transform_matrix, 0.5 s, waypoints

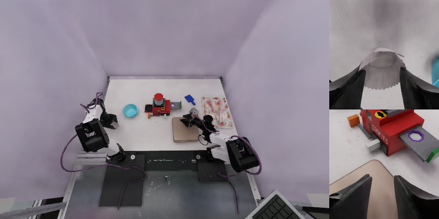R 256 -127 115, 58 80 -16, 81 -59 -1, 31. L 219 381 72, 0 6 -100, 98 -19 -1, 51. Camera -164 14 945, 51 -1 -86, 0 -100 1
right matrix: 0.102 0.811 0.576 0.256 0.130 -0.585 0.800 -0.127 0.986 -0.007 -0.165 0.115; gripper: 0.031
left matrix: 0.189 0.982 0.001 0.219 0.980 -0.189 0.061 0.381 0.060 -0.010 -0.998 0.072; gripper: 0.051

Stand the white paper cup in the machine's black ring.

right matrix: 0.100 0.809 0.580 0.256 0.129 -0.588 0.798 -0.126 0.987 -0.005 -0.163 0.115; gripper: 0.030
left matrix: 0.189 0.982 0.010 0.253 0.980 -0.189 0.062 0.347 0.063 -0.002 -0.998 0.112; gripper: 0.050
